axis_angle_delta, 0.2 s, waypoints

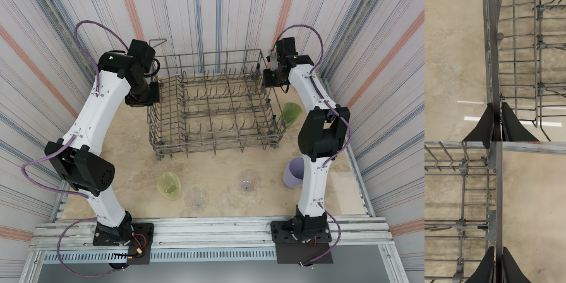R 561 -247 152, 54 7 -84, 10 -99 -2, 7. L 385 209 244, 35 5 -94, 9 -100 -2, 7. Camera -111 -4 845, 49 0 -87, -1 -100 -1

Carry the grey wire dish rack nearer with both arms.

right position: 0.8 -0.2 2.9; rotation: -0.04 -1.00 -0.08 5.0; gripper: 0.0
left position: 1.2 0.1 2.0; rotation: -0.11 -0.99 0.07 5.6; gripper: 0.0
